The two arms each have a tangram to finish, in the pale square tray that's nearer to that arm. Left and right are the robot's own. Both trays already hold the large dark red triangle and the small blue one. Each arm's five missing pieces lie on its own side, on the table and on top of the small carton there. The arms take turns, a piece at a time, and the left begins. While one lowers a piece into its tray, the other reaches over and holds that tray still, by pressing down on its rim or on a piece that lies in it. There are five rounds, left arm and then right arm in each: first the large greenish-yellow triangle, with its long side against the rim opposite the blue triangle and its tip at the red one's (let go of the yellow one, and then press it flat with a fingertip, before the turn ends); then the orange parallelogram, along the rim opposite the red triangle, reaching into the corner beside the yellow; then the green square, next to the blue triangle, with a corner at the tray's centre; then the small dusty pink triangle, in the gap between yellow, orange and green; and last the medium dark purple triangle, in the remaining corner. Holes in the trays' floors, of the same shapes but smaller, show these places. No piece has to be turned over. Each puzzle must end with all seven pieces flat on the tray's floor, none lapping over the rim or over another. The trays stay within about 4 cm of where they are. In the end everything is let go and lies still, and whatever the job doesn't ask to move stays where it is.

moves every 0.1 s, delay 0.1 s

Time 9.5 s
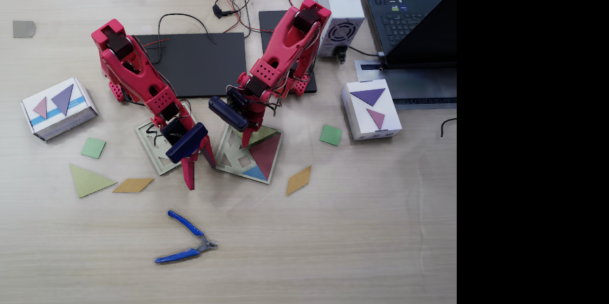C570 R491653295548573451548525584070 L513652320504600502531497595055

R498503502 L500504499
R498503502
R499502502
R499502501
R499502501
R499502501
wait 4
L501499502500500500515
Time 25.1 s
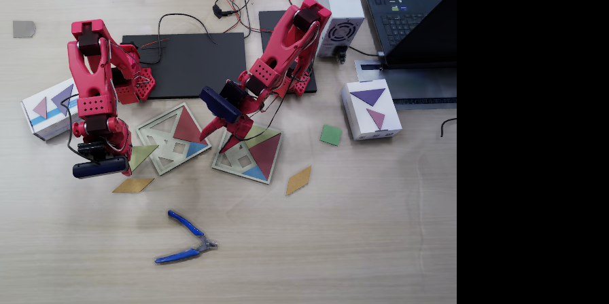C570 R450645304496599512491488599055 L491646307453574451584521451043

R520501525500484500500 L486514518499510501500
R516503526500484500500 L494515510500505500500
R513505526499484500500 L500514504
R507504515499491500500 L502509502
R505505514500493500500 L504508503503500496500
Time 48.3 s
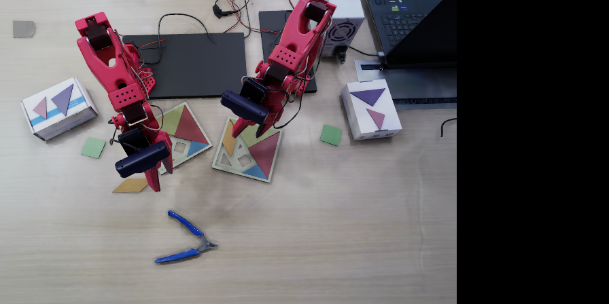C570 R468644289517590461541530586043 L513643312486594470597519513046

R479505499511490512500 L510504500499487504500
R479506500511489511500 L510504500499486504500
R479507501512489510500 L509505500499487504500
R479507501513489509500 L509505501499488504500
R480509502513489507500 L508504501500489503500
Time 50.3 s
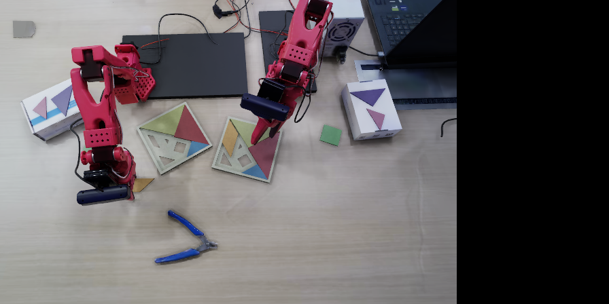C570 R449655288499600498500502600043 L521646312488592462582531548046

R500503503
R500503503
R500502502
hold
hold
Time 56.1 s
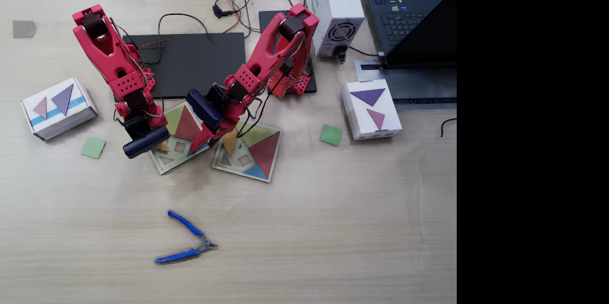C570 R458653315498600500586502550031 L488651309459584464568554550053

R500500501501500500522
R500500500500500500505
hold
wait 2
R505499498
R509498497498500499500
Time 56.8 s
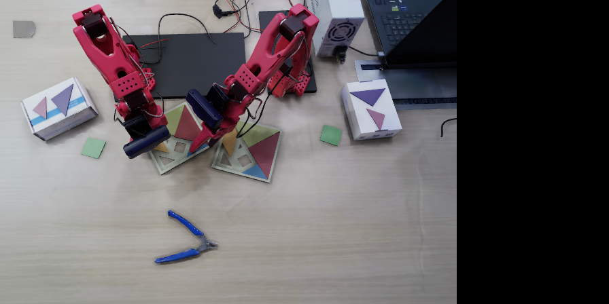C570 R458653315498600500586502550056 L488651309459584464568554550053

R509500492
R506504489
R501503493
R498499498
R495499498
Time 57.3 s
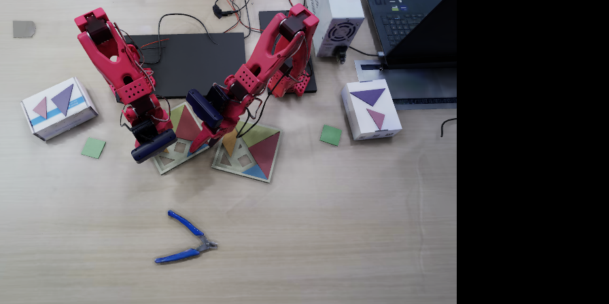C570 R460655313497600500587502550056 L488651309459584464568554550053

R493499497
R492499498
R492499499
R494500499
R496500499
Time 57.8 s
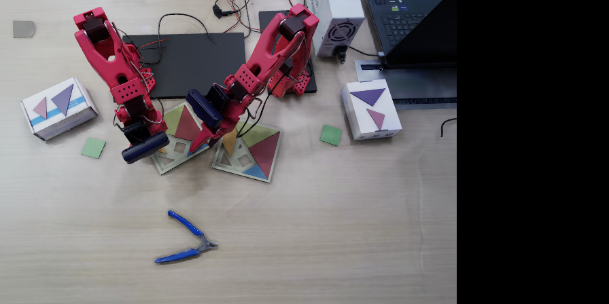C570 R458654312498600499586502551056 L487651309459584464568554550053

R499500501 L500493497499500501500
R501499503500500500500 L499488496499499501500
R502499504501500501500 L498485495498499502500
R502499503 L496482492496499504500
R502499502 L490475487493499509500
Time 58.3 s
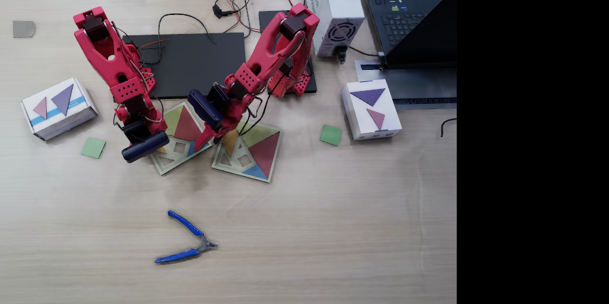C570 R458654313498600500586502551056 L490653312466589470572545553053

L489476487492499509500
R501497499 L489479488493499509500
R501494498499501499500 L489480488493498509500
R502492497 L489479487493499509500
R503493496 L490480488493499509500
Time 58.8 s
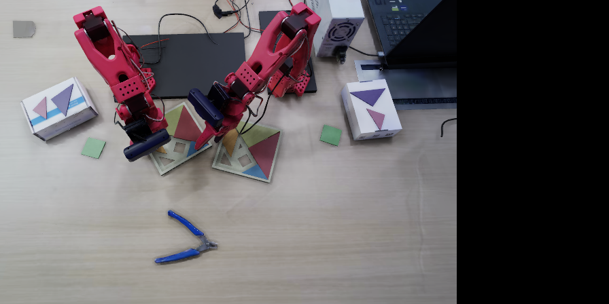C570 R458653314497600502586502551056 L491653312467589470572545553053

R502496497 L490480488493499509500
R501498498 L494488492495499506500
R501498499 L496492495497500504500
R501498499 L498495496
R501498499 L499497498
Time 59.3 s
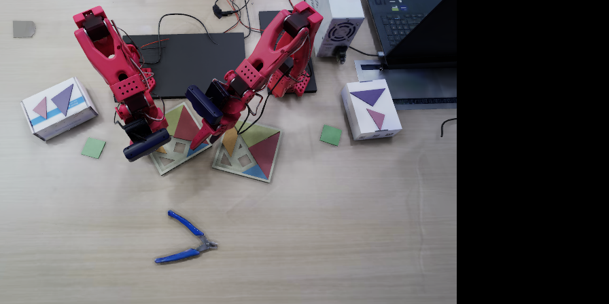C570 R458653313497600501586502551056 L488649310461586465569552550053

L500498499
hold
hold
hold
R501495501499496500500 L503495498501498500500
R502491502499493500500 L507490495501495500500
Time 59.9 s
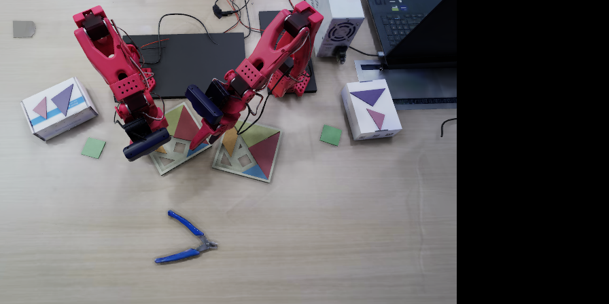C570 R458652313498600500586502551056 L488647309461585464568553550053

R505491502499488499500 L514490491503490499500
R507492502498484499500 L519492489505487498500
R506495504498482499500 L522494488505485498500
R506497506498481499500 L523495489506483499500
R506498507499481500500 L524497490506482499500
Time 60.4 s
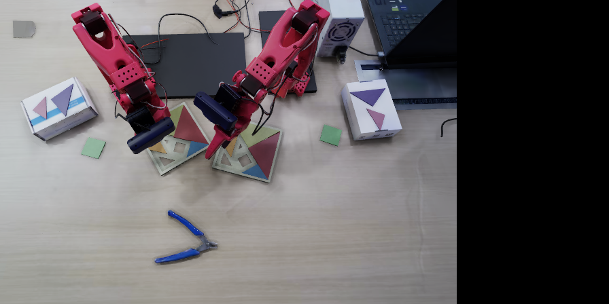C570 R462648314501600495572503570056 L497644304470588463557548567053

R506498506499481500500 L524497490506483499500
R506499505497481499500 L525498492506483499500
R507500504496481498500 L524498493505483499500
R507501505497481499500 L525500495506483499500
R507500505497481499500 L524500497506483500500
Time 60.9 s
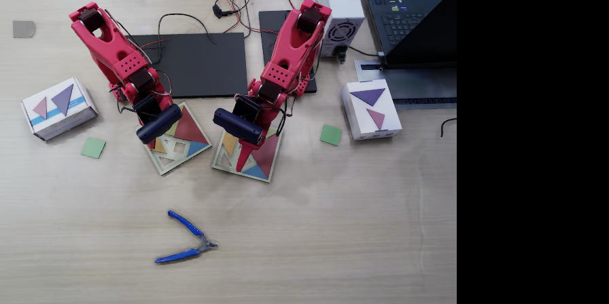C570 R466646316505599491545506589056 L510643300484592465533539586053

R507500506497481499500 L524499498505483500500
R506501506497481500500 L524499498505483500500
R506501506497481500500 L523501500506483500500
R506501506497481499500 L523501501506483500500
R506501506496481499500 L523501503506483500500
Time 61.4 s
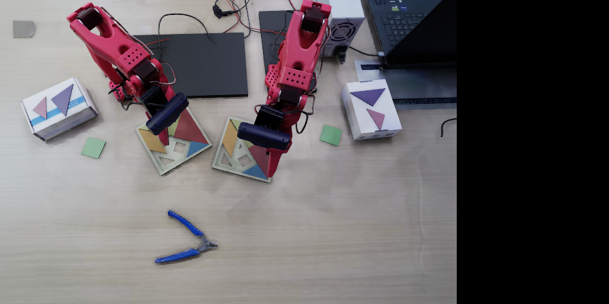C570 R470645318511599488513511599056 L523643299494595471504529596053

R506502507496481500500 L522501503505483500500
R506502507497481500500 L521502505506483501500
R505502507496481500500 L521501505506482501500
R505502507496481499500 L521503508506482501500
R505502507496481500500 L521505510507483501500
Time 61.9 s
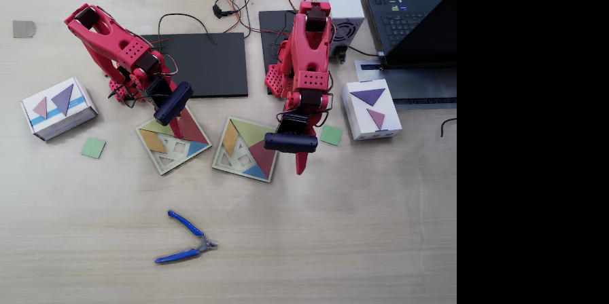C570 R474645322518597485480518596056 L535644301501598479473520594053

R505502508496481500500 L519504511507483501500
R505502508496481499500 L518504512507483501500
R505503508496481499500 L517505512507483501500
R505503508495482499500 L517506513508482502500
R505502508495481499500 L516506514508483502500
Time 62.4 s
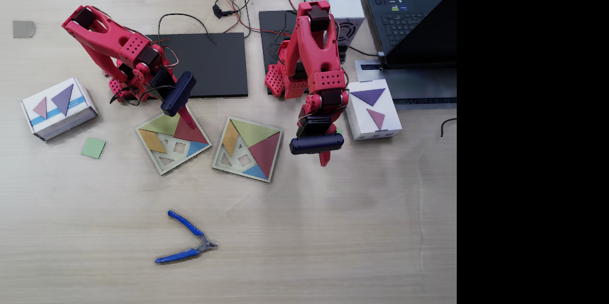C570 R478645326526595485448527581056 L546645306504599489442511581053

R504502508495481500500 L515506514507483502500
R504502508495482500500 L513506515507483502500
R504503508495482499500 L512506516507483502500
R504503509495481499500 L512507516507482503500
R503503509495481499500 L511508516507482503500
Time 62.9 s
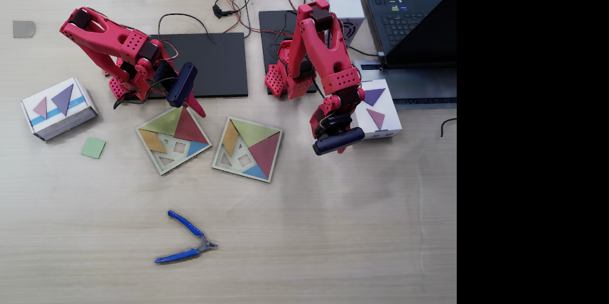C570 R481645330532594486427534559056 L553647312503600498421503562053

R503503508495483499500 L509509515506484502500
R503503508495484500500 L508509512504486502500
R501502505497490500500 L505506508503491501500
R500502503498494500500 L503506506502494501500
R500503503498493500500 L502508506503494501500
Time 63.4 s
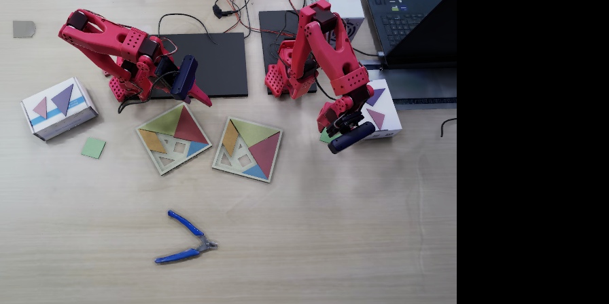C570 R482645333538592488416539538056 L557650318499600505409497542053

R501503503498493500500 L501509507503495502500
R500502503499495500500 L500506505502497501500
R499502502499496500500 L500506503
R499502501499496501500 L499508502
R499503502499497501500 L499509503
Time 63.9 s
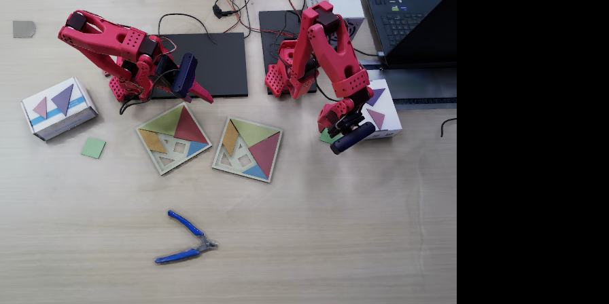C570 R483645335540591488414541530056 L558654319498600506407496537053

R500503502499497501500 L499507502
R499502501 L499504502
R499502500 L499502502
R499502500 L499501501
R499502500
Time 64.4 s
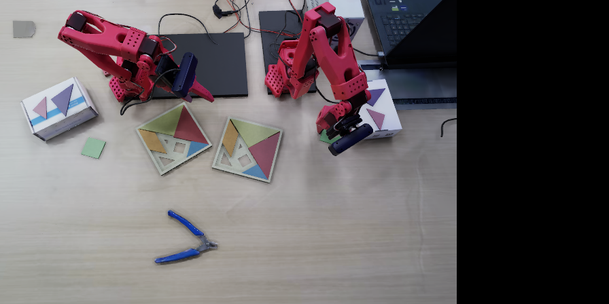C570 R483645335540591488413542528056 L558655320498600507407496536053

L499501501
hold
hold
hold
L500499499500500500481
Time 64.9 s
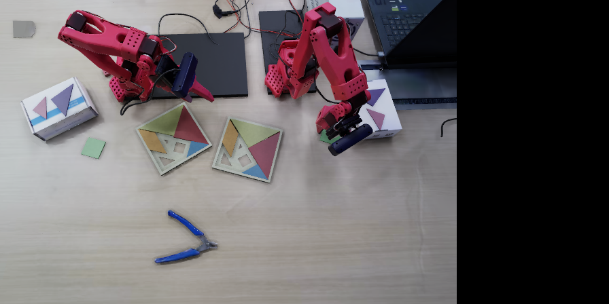C570 R483645335540591488413542527056 L558656320498600507407495536053

L502498497499500499481
L502498497499499499487
hold
hold
hold
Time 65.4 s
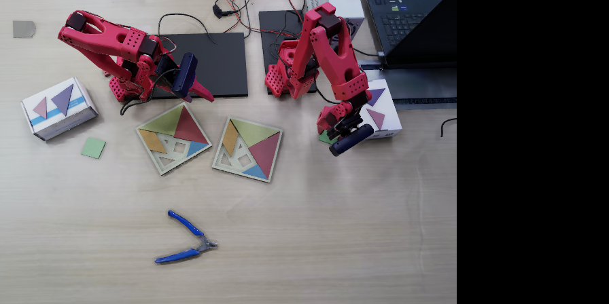C570 R483645335540591488413542527056 L558655319498600506407496536038

L500500500500500500506
hold
R504501499500500497500
R509502498499500495500
R516502496498501491500 L496492497500503500500
R522501493497501487500 L492485495501505501500
R524502492496501485500 L485482484500510500500
R524502493496501485500 L480483477499513499500
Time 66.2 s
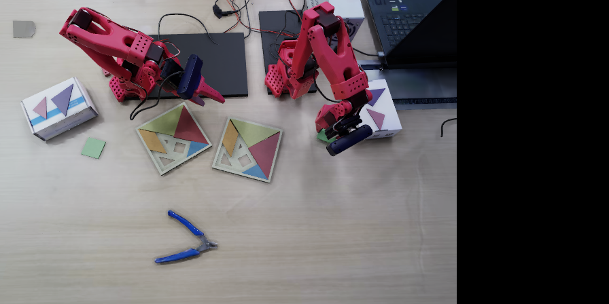C570 R493645332559579484424561524056 L555651317498600509409494541038

R515502495498501491500 L485489482499510499500
R514501495498501491500 L482492485499509499500
R520499493497501487500 L474492483499513499500
R518499494498502489500 L474493483499513499500
R514500495499501491500 L473495486499512499500
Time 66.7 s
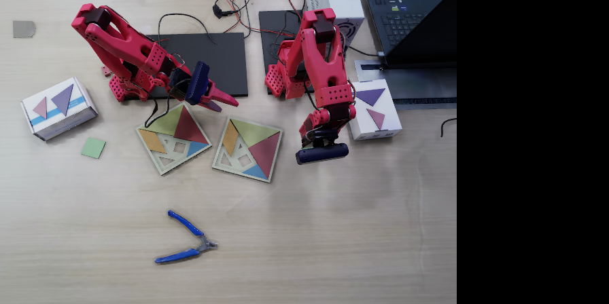C570 R501647330572567480437575521056 L544647308500600509419495559038

R512502495499501492500 L469495487498513499500
R510503496499501494500 L469496489499512500500
R506504497500501497500 L469498492499512500500
R503505498 L466499495499513500500
R501505499 L465499497499512500500
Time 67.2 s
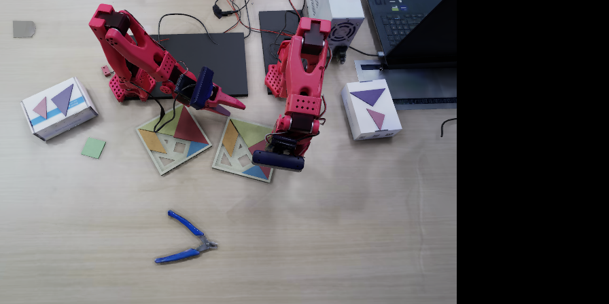C570 R505649329576561479442579519056 L529646303503600508432496574038

R498507500501501502500 L465500498498512500500
R494509501502501504500 L467502501498511501500
R492510501502501506500 L472502502498509501500
R495507500502501504500 L483501500498506501500
R496507501502501504500 L487503500498504501500
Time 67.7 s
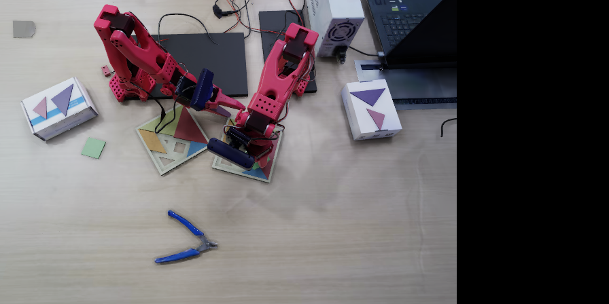C570 R505650329577560479443580519056 L514647303505600507447497585038

R496507501502501504500 L487505502499504501500
R495507500502501504500 L487506502499504501500
R495507500502501504500 L489504501498503501500
R495507501502501504500 L492503500499503501500
R496506500501501503500 L496503500
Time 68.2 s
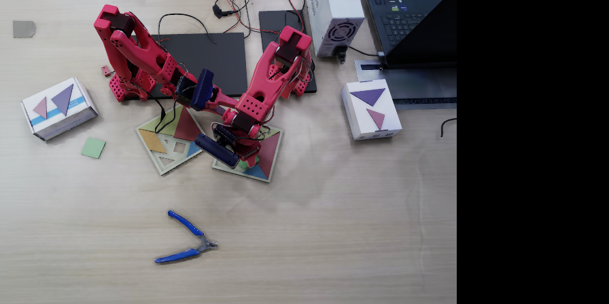C570 R505650329577560479443580519056 L509650305505600506451497587038

R497505500501500503500 L498505500
R497504501 L499506501
R497504501 L500507502501501499500
R498503500 L500505502
R498503500 L499502501
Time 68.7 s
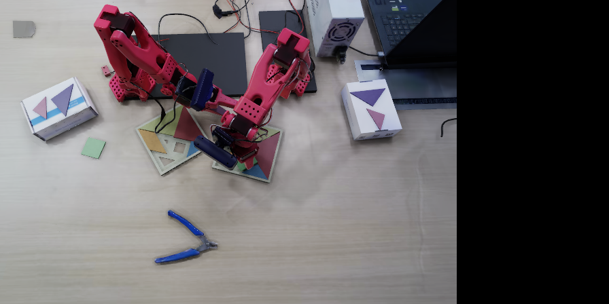C570 R505650329577560479443580520056 L509653304505600506452497588038

R498503500
R498502500
R498502500
R499502500
R499502501
R499502500
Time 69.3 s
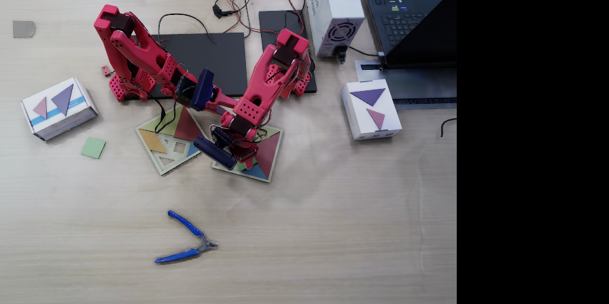C570 R505650329577560479443580520056 L508653305505600506452497588038

hold
L500499501500500500523
L501498503501500499523
L499494500500500500517
L497490497
L495493489
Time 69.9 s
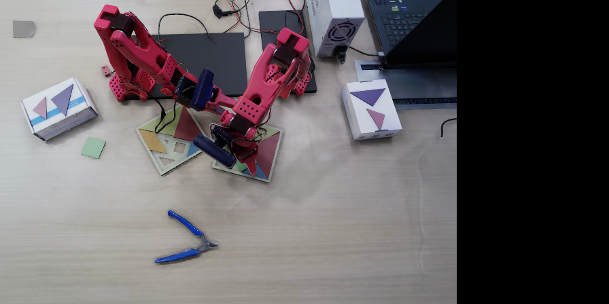C570 R505650329577560479443580520056 L508652305506600507453496588060

L493497482500501501500
L492500481
L491498480
L496501487
L500504494
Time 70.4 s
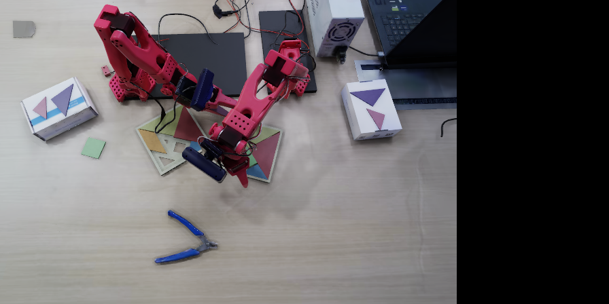C570 R505650329577560479443580520056 L504651298505600507453497588061

L501508498
L502511499
L504507500
L505502500
L507500500
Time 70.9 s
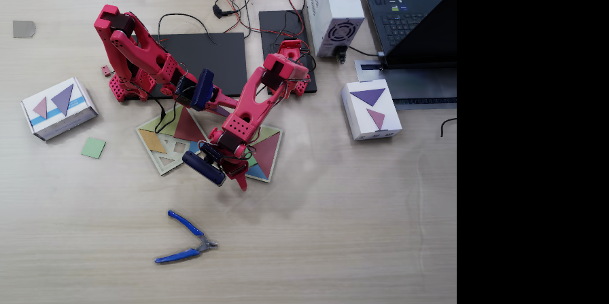C570 R505650329577560479443580520056 L503654297505600506453497588061

L509500500
L509499500
L509500499
L506500499
L504500499
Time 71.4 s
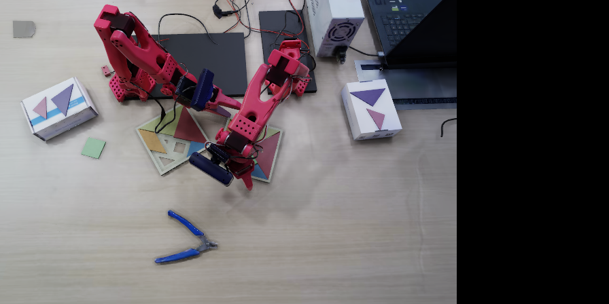C570 R505650329577560479443580520056 L506655298505600507453496588061

L499499498
L495498497500498500500
L496493497
L499488498
L503492509
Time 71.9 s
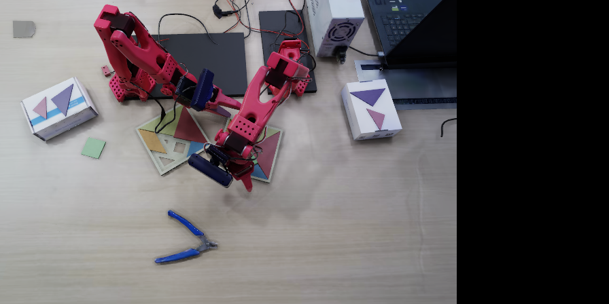C570 R505650329577560479443580520056 L506653297505600507453496588061

L508497520
L511502527
L512503527
L507504516
L503505505
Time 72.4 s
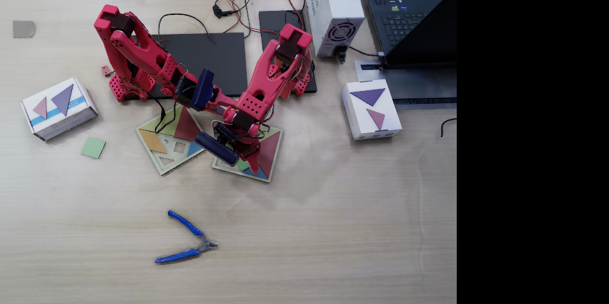C570 R505650329577560479443580520056 L509652306505600506453497588061

L501506501
L501509501
L502505499
L503500497501501500500
L504499495
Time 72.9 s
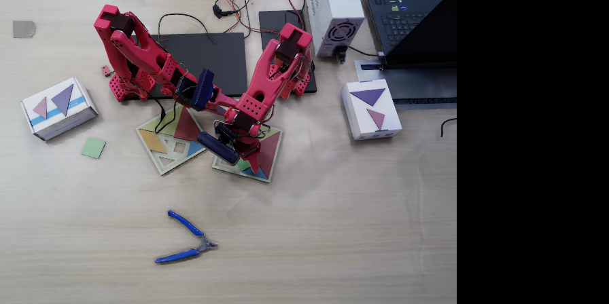C570 R505650329577560479443580520056 L510654307505600506453497588061

L504500494
L504499493
L504499494
L503499495
L503500498
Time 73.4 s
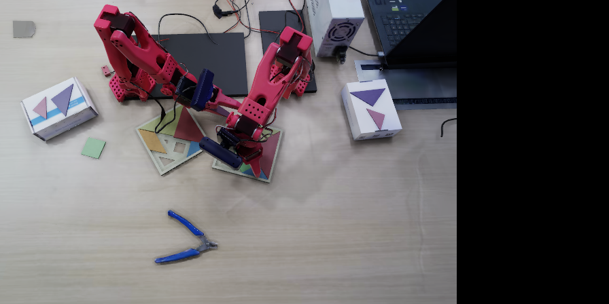C570 R505650329577560479443580520056 L511654305505600506453497588061

R502494500500500499500 L501500500
R503488500500500497500 L500500502
R505485500499500496500 L499499503500498500500
R507483500498499494500 L499500503
R513476498497499488500 L499500503
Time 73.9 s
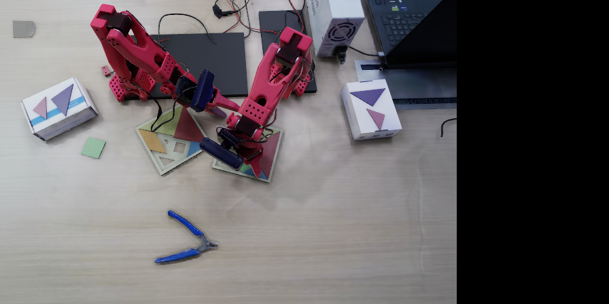C570 R502652329571568480436574522056 L511654305505600506453497588061

R514475499497499488500 L499499502
R514476499497499488500
R514478498497499488500 L500497500
R513479498497499488500 L500494500
R513479498497499488500 L499492499
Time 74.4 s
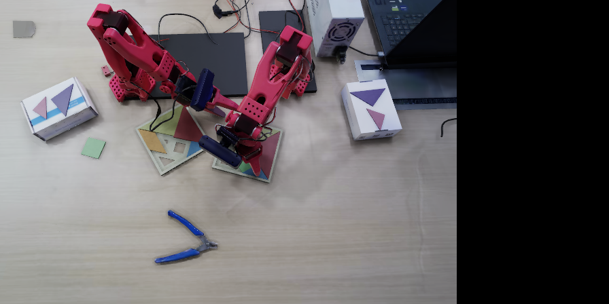C570 R502651330570569480435573522056 L511654306505600507453497588061

R513479498497499488500 L499495500
R514479498497499487500 L499497499
R509486500498499491500 L500498499
R505491500499499495500
R504494500499500497500
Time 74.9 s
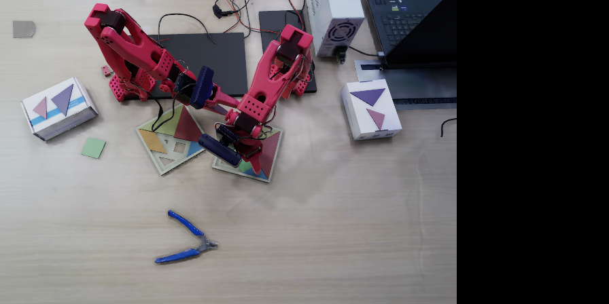C570 R504648329575563479440577521056 L511653306506600507453496588061

R503496500
R502497500
hold
hold
hold
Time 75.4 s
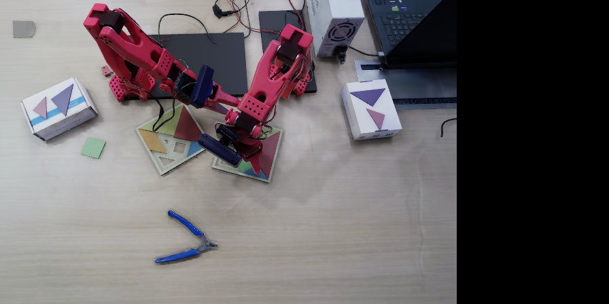C570 R504647329576562479442579521056 L511652306505600507453497588061

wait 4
R494498495498501502500
R488496491496502504500
R479496482493504507500
R473497476490506509500
R479499482493504507500
R478501484493504508500
